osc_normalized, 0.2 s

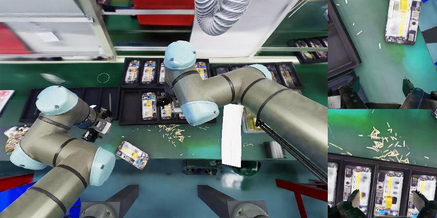R 469 -1 130, 0 0 -100, -16 99 0, 87. L 378 304 83, 0 0 -100, -91 42 0, 75. Camera 235 43 699, 36 -1 -93, 0 -100 0

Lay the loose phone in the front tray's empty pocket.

[0.000, 0.000, 0.000, 0.000, 0.000, 0.000, -1.00, -0.247, -0.237, -0.004, 0.001, -0.002, -0.063, -0.87]
